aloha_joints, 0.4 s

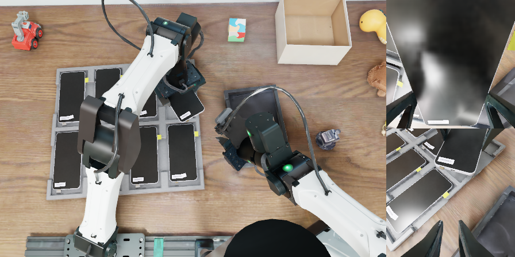R joints 32 69 31 -5 -13 -11, 263 -47 113, 49 55 -68, 74 -67 -1, 19. L joints -25 131 117 -79 6 -54, 387 59 93, -9 -7 -99, 50 -86 1, 76. Camera 18 15 885, 33 1 -94, 0 -100 -2
[-0.435, 2.286, 2.042, -1.385, 0.101, -0.941, 0.83, 0.556, 1.212, 0.542, -0.085, -0.221, -0.187, 0.21]

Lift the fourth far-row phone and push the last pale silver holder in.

[-0.407, 2.483, 2.296, -1.479, 0.064, -0.593, 0.66, 0.474, 1.110, 0.498, -0.184, -0.308, -0.269, 0.22]
